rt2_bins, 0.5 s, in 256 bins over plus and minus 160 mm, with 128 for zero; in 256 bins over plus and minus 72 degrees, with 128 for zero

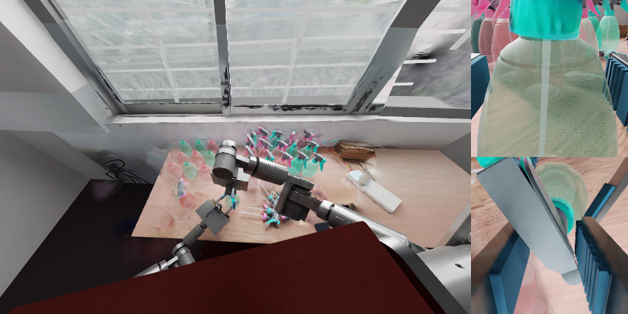R 319 -48 172, 0 -1 -100, 44 90 -1, 27. L 314 -40 100, 56 -83 1, -83 -56 0, 63. Base. Head -11 51. Camera 60 -15 754, 61 -12 -78, -20 -98 0

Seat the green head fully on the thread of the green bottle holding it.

0 126 128 127 128 129 168 112 128 129 126 128 128 128 0 128 128 128 128 128
